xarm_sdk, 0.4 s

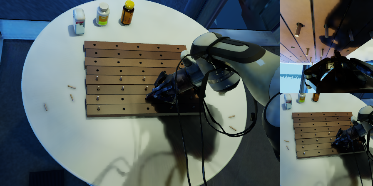R 549 -52 45, -13 70 -71, -98 -18 0, 4. Camera 105 192 850, 48 -22 -85, -6 -98 21
arm.set_servo_cartesian([548.9, -52.2, 44.8, -180.0, 45.1, -79.7])
arm.set_gripper_position(39)

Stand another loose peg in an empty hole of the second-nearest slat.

arm.set_servo_cartesian([548.2, -51.3, 41.5, -179.9, 45.4, -79.6])
arm.set_gripper_position(17)
